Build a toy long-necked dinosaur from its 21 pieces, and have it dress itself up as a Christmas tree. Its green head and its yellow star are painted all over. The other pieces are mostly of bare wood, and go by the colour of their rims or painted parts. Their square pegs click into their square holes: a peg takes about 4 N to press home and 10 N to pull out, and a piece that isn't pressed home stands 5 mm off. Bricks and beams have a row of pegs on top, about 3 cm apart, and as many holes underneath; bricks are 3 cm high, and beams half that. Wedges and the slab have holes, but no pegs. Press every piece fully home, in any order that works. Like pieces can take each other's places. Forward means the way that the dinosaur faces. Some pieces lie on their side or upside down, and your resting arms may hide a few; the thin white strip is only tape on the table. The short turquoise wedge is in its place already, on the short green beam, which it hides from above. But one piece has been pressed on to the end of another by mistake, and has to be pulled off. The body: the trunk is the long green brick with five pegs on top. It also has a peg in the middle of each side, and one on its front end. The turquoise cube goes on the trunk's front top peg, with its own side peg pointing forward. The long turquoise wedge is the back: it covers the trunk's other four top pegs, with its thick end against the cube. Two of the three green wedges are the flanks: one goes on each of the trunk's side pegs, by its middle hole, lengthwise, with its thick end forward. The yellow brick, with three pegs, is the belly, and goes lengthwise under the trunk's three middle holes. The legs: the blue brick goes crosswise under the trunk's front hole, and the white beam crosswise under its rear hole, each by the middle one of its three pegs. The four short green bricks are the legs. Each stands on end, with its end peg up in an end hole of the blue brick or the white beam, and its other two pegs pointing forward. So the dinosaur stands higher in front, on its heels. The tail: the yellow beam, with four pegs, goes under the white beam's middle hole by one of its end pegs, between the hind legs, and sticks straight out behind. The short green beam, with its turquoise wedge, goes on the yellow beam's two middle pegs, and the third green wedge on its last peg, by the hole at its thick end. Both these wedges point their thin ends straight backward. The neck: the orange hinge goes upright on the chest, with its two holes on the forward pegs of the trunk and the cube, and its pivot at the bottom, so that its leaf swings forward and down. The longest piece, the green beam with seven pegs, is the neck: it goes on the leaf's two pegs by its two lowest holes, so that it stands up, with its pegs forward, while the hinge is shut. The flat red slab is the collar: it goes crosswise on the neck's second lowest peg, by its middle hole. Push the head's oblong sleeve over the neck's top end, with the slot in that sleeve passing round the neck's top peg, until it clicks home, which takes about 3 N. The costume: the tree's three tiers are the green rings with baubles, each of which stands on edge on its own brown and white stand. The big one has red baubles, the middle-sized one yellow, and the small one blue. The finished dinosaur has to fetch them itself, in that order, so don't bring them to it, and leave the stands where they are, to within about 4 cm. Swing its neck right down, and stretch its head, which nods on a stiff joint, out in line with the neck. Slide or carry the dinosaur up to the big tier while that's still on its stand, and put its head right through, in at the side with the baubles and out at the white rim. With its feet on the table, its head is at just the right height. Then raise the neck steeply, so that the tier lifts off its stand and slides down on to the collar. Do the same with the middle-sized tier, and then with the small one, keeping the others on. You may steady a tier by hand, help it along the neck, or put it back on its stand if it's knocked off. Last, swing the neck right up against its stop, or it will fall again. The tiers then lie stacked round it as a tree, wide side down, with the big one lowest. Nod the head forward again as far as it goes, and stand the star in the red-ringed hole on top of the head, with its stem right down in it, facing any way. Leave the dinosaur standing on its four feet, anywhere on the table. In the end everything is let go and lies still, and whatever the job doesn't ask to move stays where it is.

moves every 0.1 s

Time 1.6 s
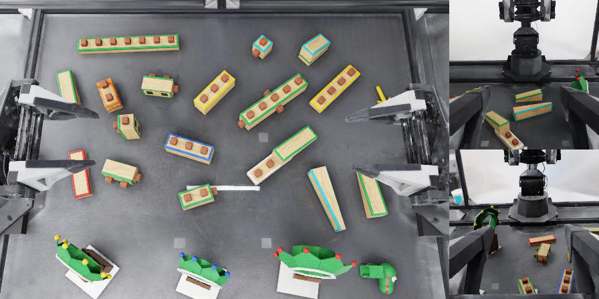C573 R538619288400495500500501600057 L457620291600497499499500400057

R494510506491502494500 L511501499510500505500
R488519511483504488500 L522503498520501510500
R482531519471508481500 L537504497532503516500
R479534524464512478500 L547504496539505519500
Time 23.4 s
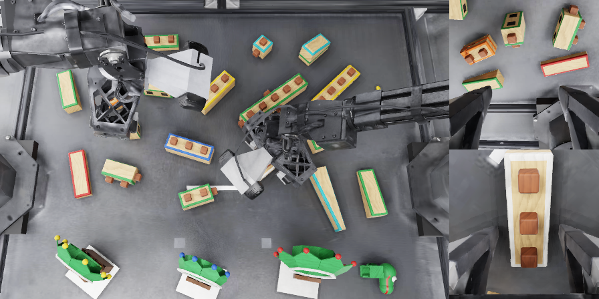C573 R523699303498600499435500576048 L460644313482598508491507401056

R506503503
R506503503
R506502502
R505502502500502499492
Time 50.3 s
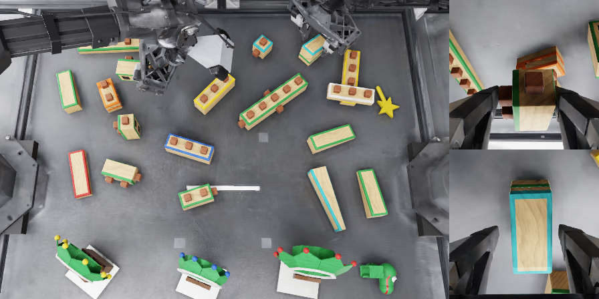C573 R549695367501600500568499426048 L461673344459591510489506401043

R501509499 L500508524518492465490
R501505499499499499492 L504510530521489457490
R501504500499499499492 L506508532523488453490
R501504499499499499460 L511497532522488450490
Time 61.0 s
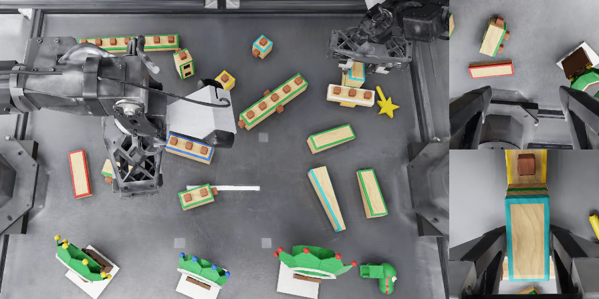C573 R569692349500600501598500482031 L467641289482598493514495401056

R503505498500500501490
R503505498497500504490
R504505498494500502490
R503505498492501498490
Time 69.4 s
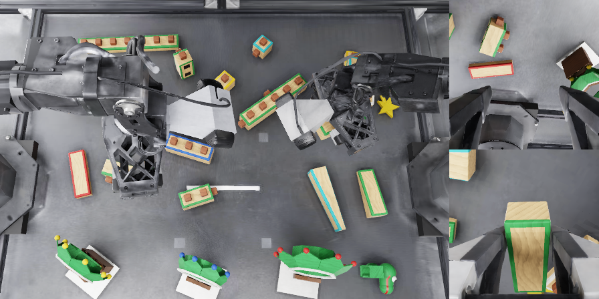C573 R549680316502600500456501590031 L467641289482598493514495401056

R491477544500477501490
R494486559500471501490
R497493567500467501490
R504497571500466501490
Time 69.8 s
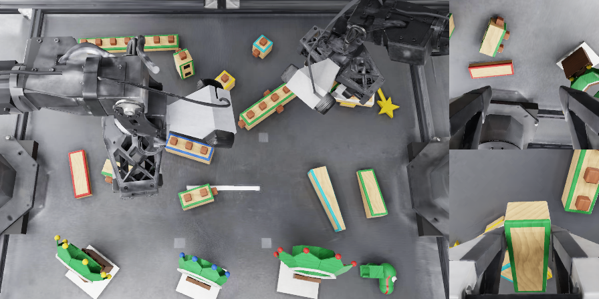C573 R548676336501600500424501565031 L467641289482598493514495401056

R509498572501467501490
R515500567501469501490
R518501564501471501490
R516507550500478500490
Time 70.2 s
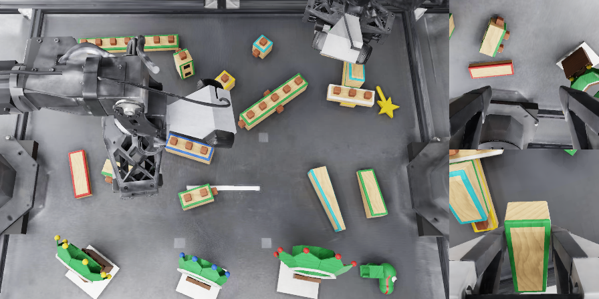C573 R555677358500600500404500530031 L467641289482598493514495401056

R514513538500484500490
R506516522501491501490
R501517512501496501490
R498510505
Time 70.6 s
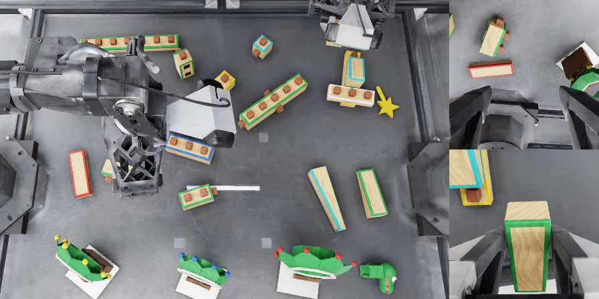C573 R558683366500600501402500519031 L467641289482598493514495401056

R499505501
hold
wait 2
R513501497
R525502495
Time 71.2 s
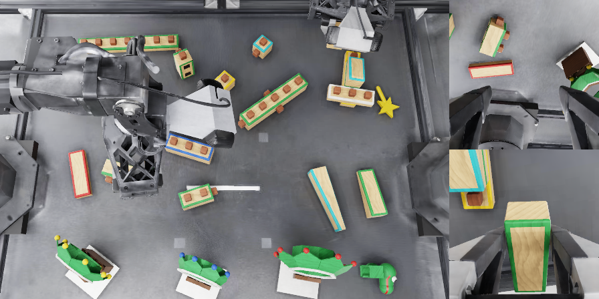C573 R560685365501600500402501518031 L467641289482598493514495401056

R533499496
R531495497502501500490
R521495498
R514499498
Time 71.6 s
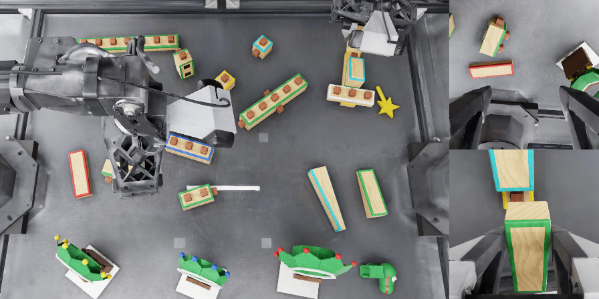C573 R569685364501600500402501519031 L467641289482598493514495401056

R510503498
R507506499
R503507499
R501507499
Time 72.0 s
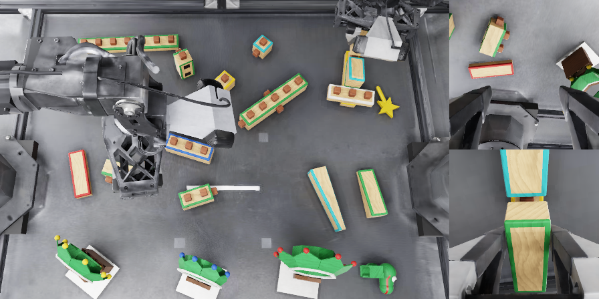C573 R571688363501600501402500519031 L467641289482598493514495401056

R500507499
R500507498
R499508496
R499508495
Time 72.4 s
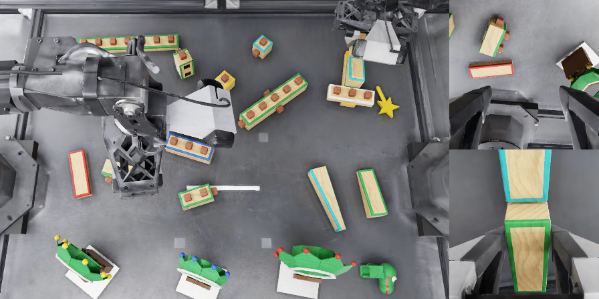C573 R571690363500600501402500518031 L467641289482598493514495401056

R499507495
R499505496
R498503497
R498501497
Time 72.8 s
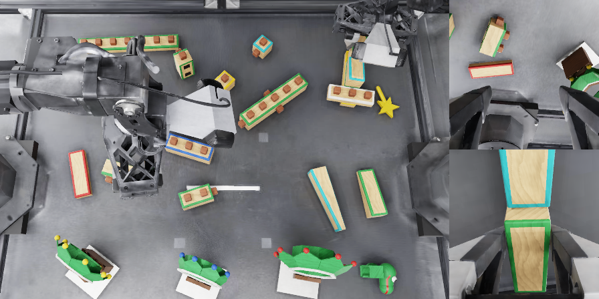C573 R572691363500600501402500518031 L467641289482598493514495401056

R498501497
R498501497
R498501497
R499501498
hold
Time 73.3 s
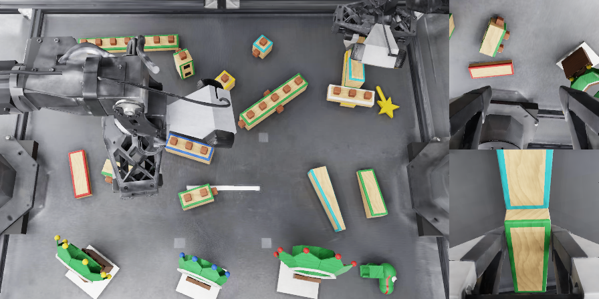C573 R571691362501600501402500518031 L467641289482598493514495401056

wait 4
R499500500
hold
R499501501
R499502500
R500502501
R500502501
R500502500
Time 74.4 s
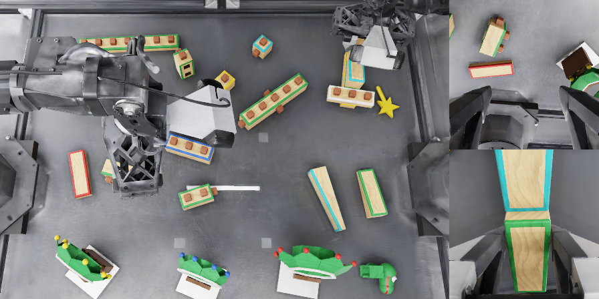C573 R571692362501600501402501518031 L467641289482598493514495401056

R500503500
R500503500
R500503501
hold
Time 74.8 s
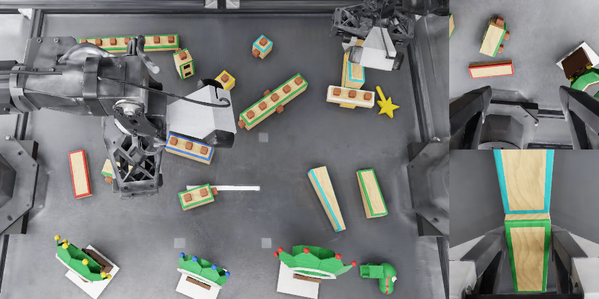C573 R571693362501600501402501518031 L467641289482598493514495401056

hold
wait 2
R501503500
R501506499
R501505499
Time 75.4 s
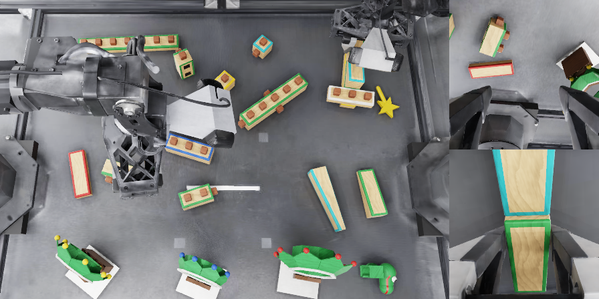C573 R571694362501600501402500518031 L467641289482598493514495401056

R502506498
R503508497498500499490
R502507498
R502505498496500499490
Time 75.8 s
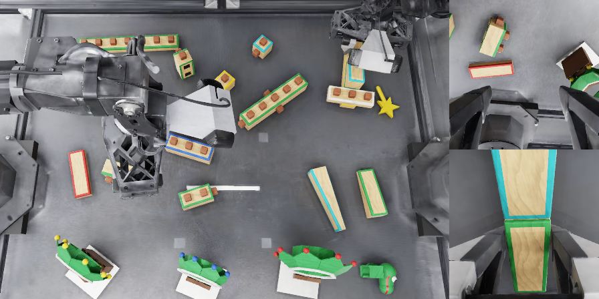C573 R571695362501600501402500518031 L467641289482598493514495401056

R502505498494500500490
R502505498497500497490
R502505498500500495490
R502505497503500497490
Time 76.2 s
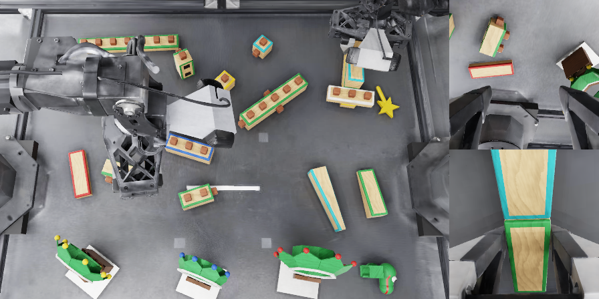C573 R571695362503600500402502518031 L467641289482598493514495401056

R502505498505500500490
R502504499502500504490
R502505498498500506490
R502505498495500502490
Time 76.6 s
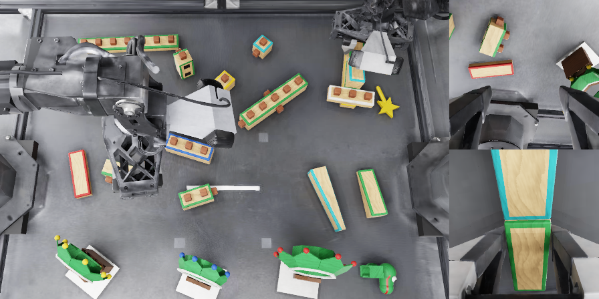C573 R571695362499600503402499518031 L467641289482598493514495401056

R501504498495501498490
R501505498497500497490
R502504498499500498490
R502505497
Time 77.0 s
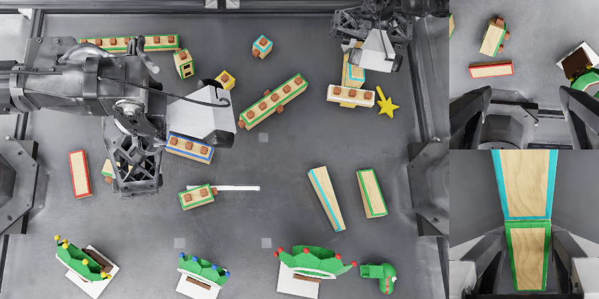C573 R571695362500600501402500518031 L467641289482598493514495401056

R502505497
R502504498
R502504498
R502504498
R502505498
R502505498
R502504498
R501502499500500499490
R500500501501500500490
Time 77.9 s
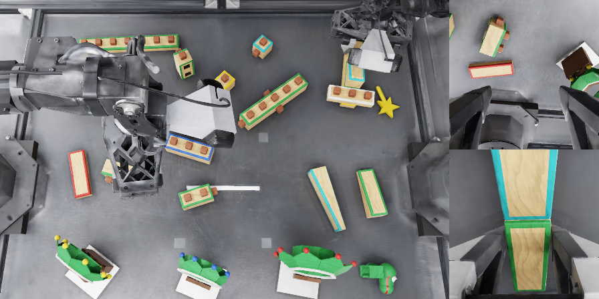C573 R571695362501600501402500518031 L467641289482598493514495401056

R500500500500500500514
R501501500500500500512
R501501499500500500510
hold
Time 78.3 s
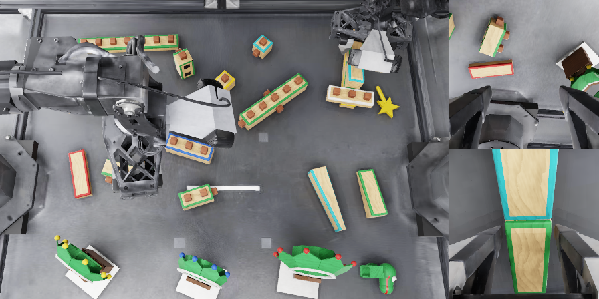C573 R571695362501600501402500518041 L467641289482598493514495401056

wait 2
R500487500
R500473500
R495463493501499501516
R490460487502498501516
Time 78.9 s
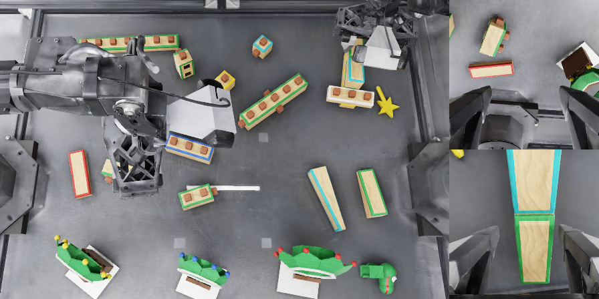C573 R571689359502600500402502518051 L467641289482598493514495401056

R484465468502495502509
R482470452501493501500
R485476435500490501500
R488480428500489501500
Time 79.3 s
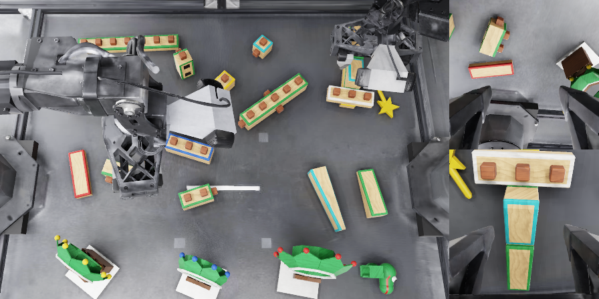C573 R565679342501600501400501509056 L467641289482598493514495401056

R489485427500488501500
R488491425499487500500
R479500429499486500500
R471505434499485500500
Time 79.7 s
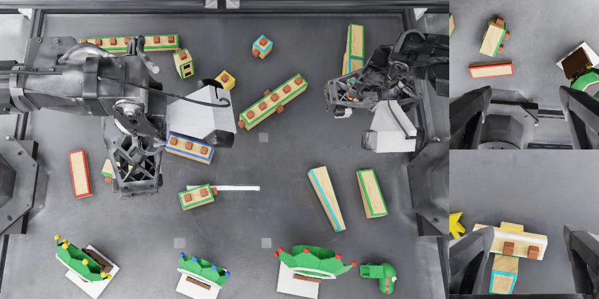C573 R559677316501600500400501493056 L467641289482598493514495401056

R467510442499486500500
R467513448499488499500
R473511461500491500500
R478507471500493501500
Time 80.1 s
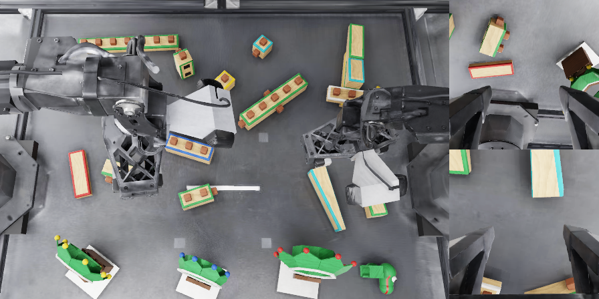C573 R550681299502600500402502479056 L467641289482598493514495401056

R487503485500497501500
R492500495
R494498500
R494498501
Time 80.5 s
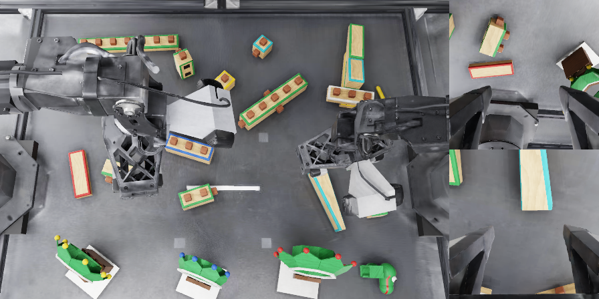C573 R548682297502600500403502477056 L467641289482598493514495401056

R495498500
R495498500
R497499501
R498499500
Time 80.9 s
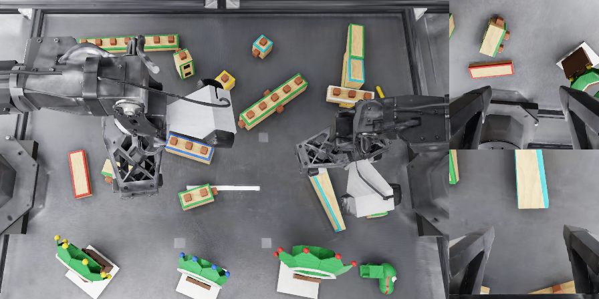C573 R547681297501600500403501477056 L467641289482598493514495401056

hold
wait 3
R499511499499500500500
R499523497498499500500
R501531497
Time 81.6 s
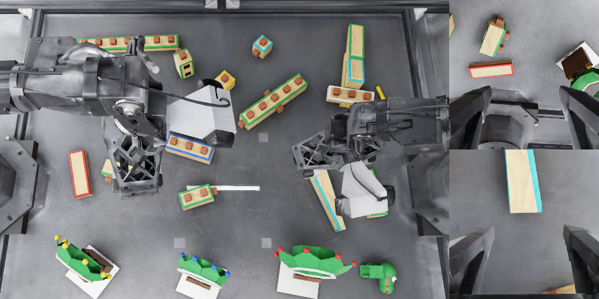C573 R545685297500600499403500477056 L467641289482598493514495401056

R505534498
R505531499
R505527499
R506518500499500499491
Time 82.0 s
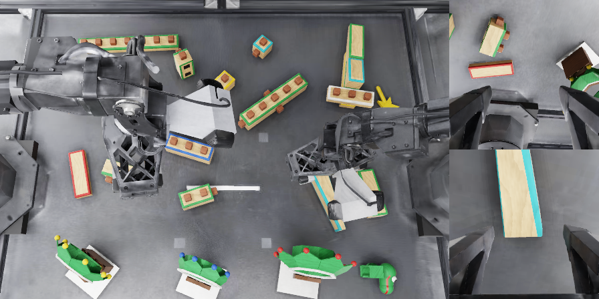C573 R545694296500600499403499477055 L467641289482598493514495401056

R506509500500500499491
R507505500500500499494
R507503500
R506503500
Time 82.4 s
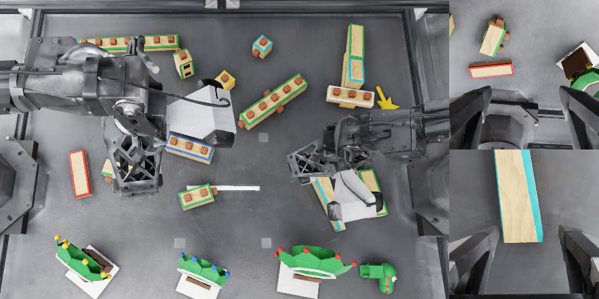C573 R545696296499600499403499477048 L467641289482598493514495401056

R506503500
R506502500500500499492
R503501501500500499492
R501500500500500500495
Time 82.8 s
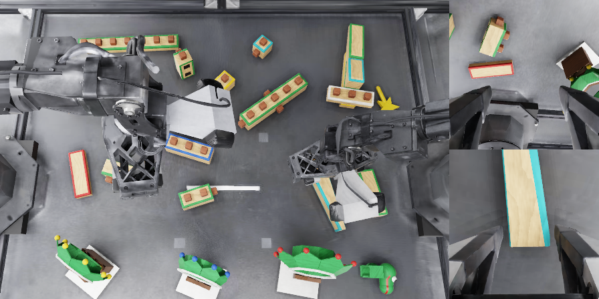C573 R547696296500600498403500477041 L467641289482598493514495401056

hold
hold
hold
R500500501500500500460
R500500501500500500460
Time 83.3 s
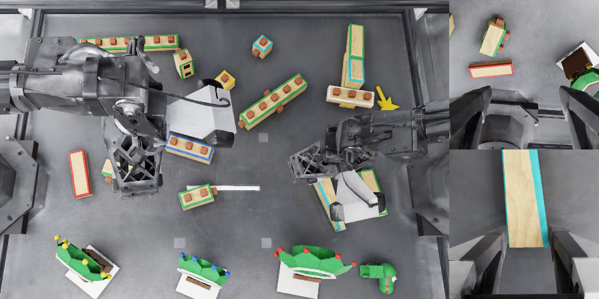C573 R547696296501600498403500477031 L467641289482598493514495401056

R500500500500500500470
R500500500500500500470
R500500500500500500470
R501484501
R503469500
R511449499
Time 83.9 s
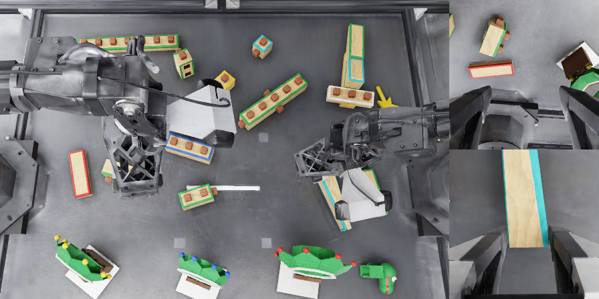C573 R549690296502600498403501477031 L467641289482598493514495401056

R517437498
R521444497498517500490
R522455496495534498490
R516473496494547495490
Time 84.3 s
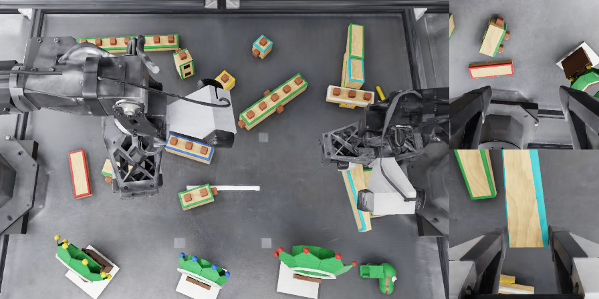C573 R557674295503600495400504504031 L467641289482598493514495401056

R509484496494552494490
R504492496494553493490
R502494496494552492490
R500495496494552491490
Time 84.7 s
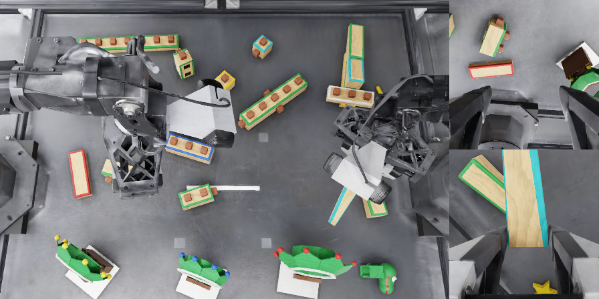C573 R561671293507599485426516565031 L467641289482598493514495401056

R499495496494552490490
R499495495495552489490
R500496495495552487490
R499495495495552486490
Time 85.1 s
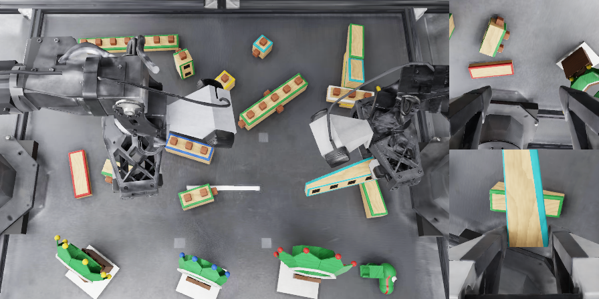C573 R563670291509596474487527595031 L467641289482598493514495401056

R499495495494552485490
R497494495494551484490
R497494495494551483490
R493495494494550482490
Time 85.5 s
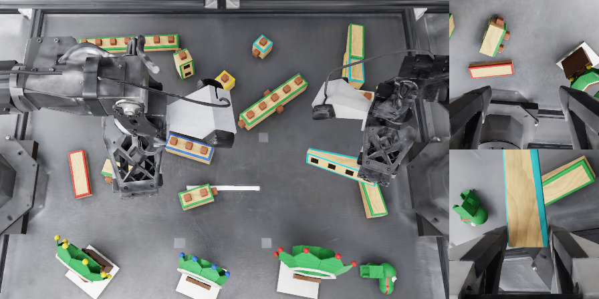C573 R564669289508592462554528579031 L467641289482598493514495401056

R489496494494549481490
R485497495494549480490
R482497495493548479490
R480498496492548477490
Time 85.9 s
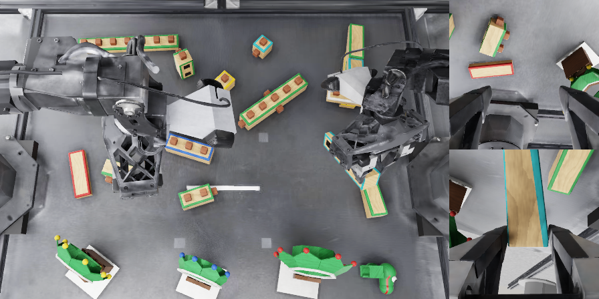C573 R560669287505587451595510529031 L467641289482598493514495401056

R478498497492547476490
R477498497492547475490
R477498498492546474490
R476499498491545473490
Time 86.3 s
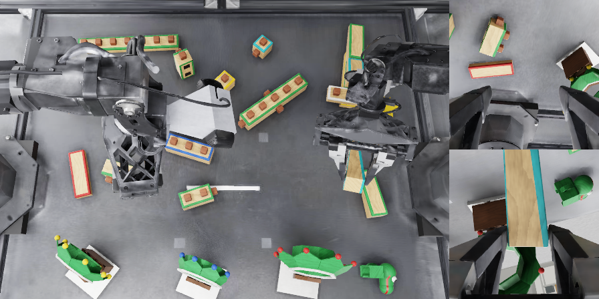C573 R554669286501581441592477470031 L467641289482598493514495401056

R476499499490545473490
R475499500490544471490
R475499501489544470490
R475500502488542469490
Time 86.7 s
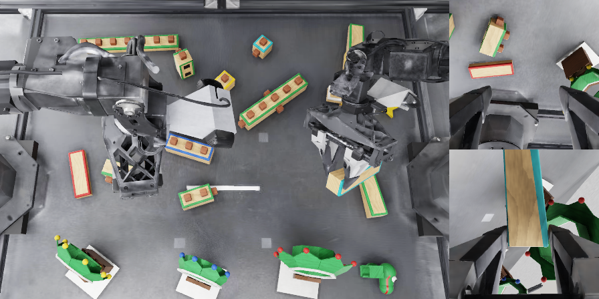C573 R547670286494573432548442434031 L467641289482598493514495401056

R474500503488542469490
R468510504488537471490
R464521505489532475490
R464536503493519485490
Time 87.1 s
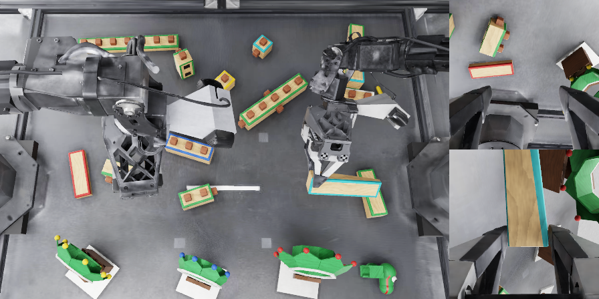C573 R537675287488567427494426433031 L467641289482598493514495401056

R466545502496510493490
R475541499498504497490
R483532496
R490523496
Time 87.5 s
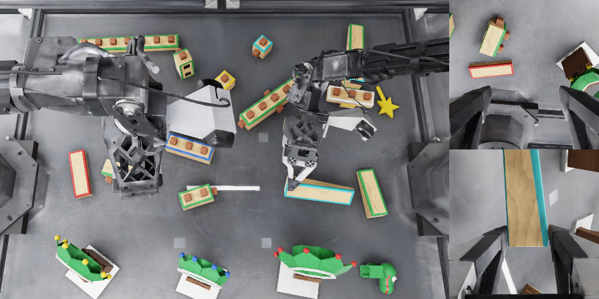C573 R531689288486566426486425436031 L467641289482598493514495401056

R493518497
R495510498
R496503497
R496499497
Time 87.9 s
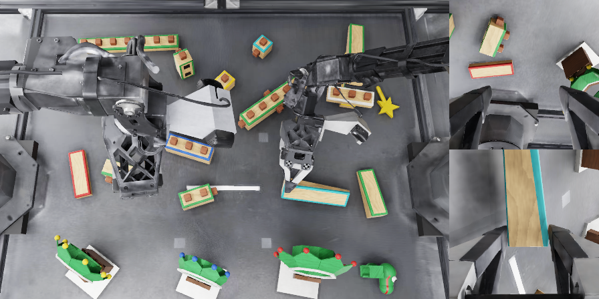C573 R530693288486566426486425436031 L467641289482598493514495401056

R496498497
R496498497
R496498497
R497499497
hold
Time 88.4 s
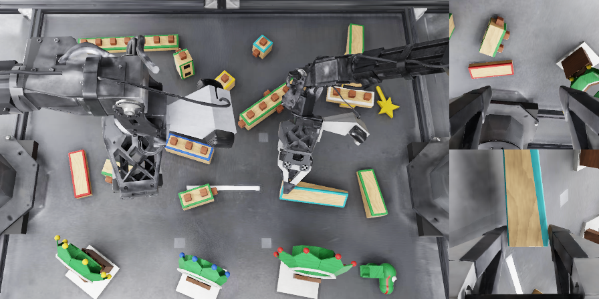C573 R529693287486566426487425436031 L467641289482598493514495401056

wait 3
R500502500
R500503500
R500503501
R500504501
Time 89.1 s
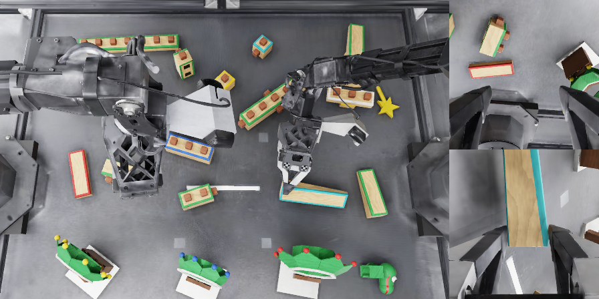C573 R529694287486565426487424436031 L467641289482598493514495401056

R500504501
R499504501
R499504501
R500504501
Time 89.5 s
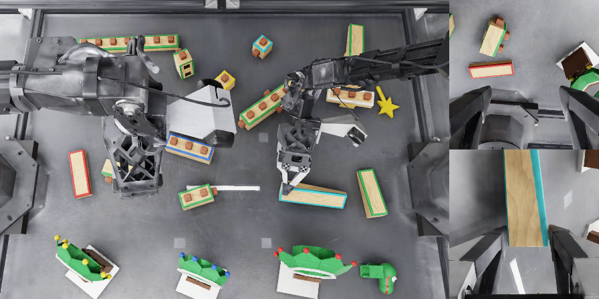C573 R529695287486565426487424436031 L467641289482598493514495401056

R500504501
R500504501
R500500500
R500500500
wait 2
R500501500500500500514
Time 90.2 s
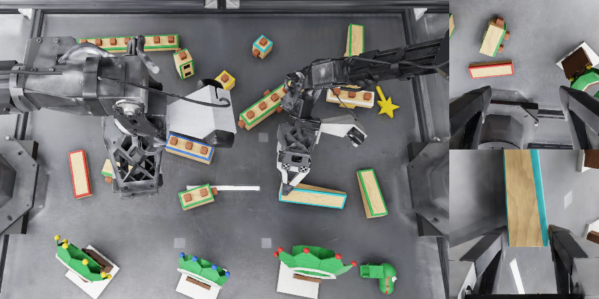C573 R529695287486565425487424436031 L467641289482598493514495401056

R500500500500500500510
R500500500500500500508
hold
hold
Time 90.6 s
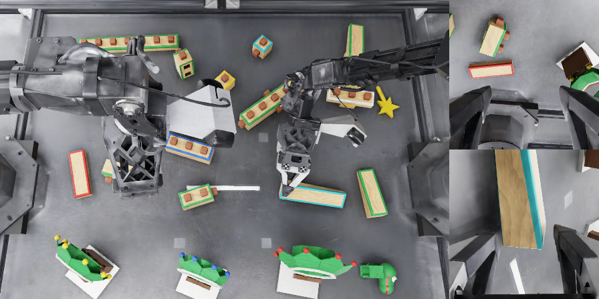C573 R529695287486565425487424436040 L467641289482598493514495401056

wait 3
R501496506500500500506
R501491511500500500506
R502484517
R503479522
